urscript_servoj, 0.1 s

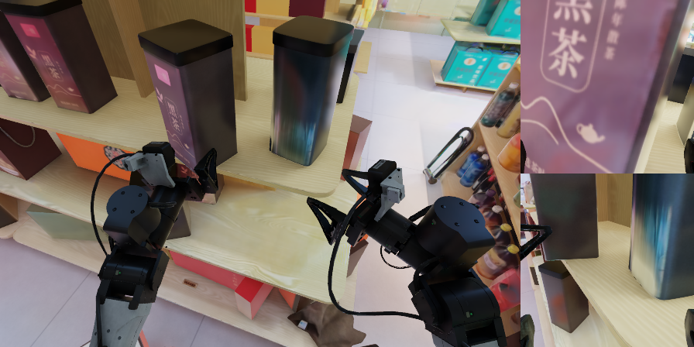R joints 9 50 88 -37 -33 0, 206 -105 425, 74 67 2, 67 -74 1, 98. L joints -10 54 76 -11 6 -14, 302 164 424, 95 -26 18, -29 -93 22, 98. Camera -121 29 794, 70 -1 -71, -1 -100 0
servoj([0.1580, 0.8772, 1.5313, -0.6383, -0.5728, -0.0024]) # right
rq_move(0) # right
servoj([-0.1728, 0.9449, 1.3269, -0.2003, 0.0982, -0.2439]) # left
rq_move(0) # left

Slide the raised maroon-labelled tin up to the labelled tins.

servoj([0.1457, 0.8898, 1.5278, -0.6432, -0.5813, -0.0025]) # right
servoj([-0.4830, 1.0518, 1.5583, -0.4199, -0.5245, -0.0643]) # left
